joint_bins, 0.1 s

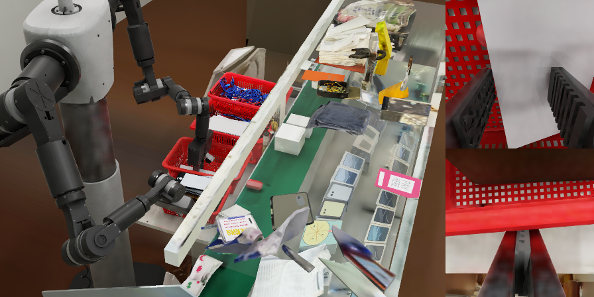R joints -56 54 22 -105 52 60 -15, 359 -166 56, 13 45 -88, 96 -27 0, 0. L joints -102 -100 150 -92 -12 107 -50, 373 87 43, -9 -5 -99, -23 -97 7, 36. Camera 697 -1509 1366, -11 79 -60, 99 14 0

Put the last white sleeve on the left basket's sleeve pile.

128 128 128 128 128 128 128 0 128 129 129 125 129 127 128 110
